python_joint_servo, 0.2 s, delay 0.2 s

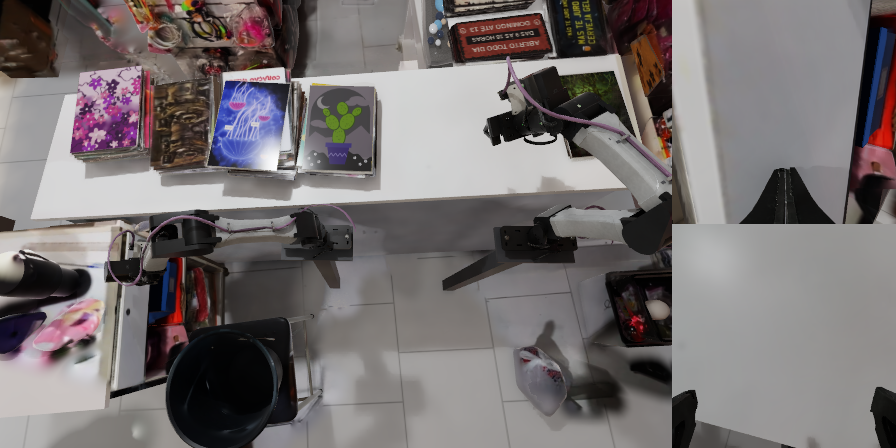R joints 29 69 61 -54 5 8, 258 -182 200, 45 15 -88, 34 -94 1, 89. L joints 102 150 95 5 12 95, -94 898 -67, 6 66 -74, 8 -75 -66, 0. Camera -250 195 1048, 27 6 -96, 2 -100 -5
right.servo_j([0.511, 1.197, 1.058, -0.947, 0.089, 0.146])
right.gripper.move(0.089)
left.servo_j([1.786, 2.610, 1.663, 0.081, 0.206, 1.656])
left.gripper.move(0.000)

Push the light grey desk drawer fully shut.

right.gripper.move(0.090)
left.servo_j([1.781, 2.630, 1.714, 0.129, 0.217, 1.652])
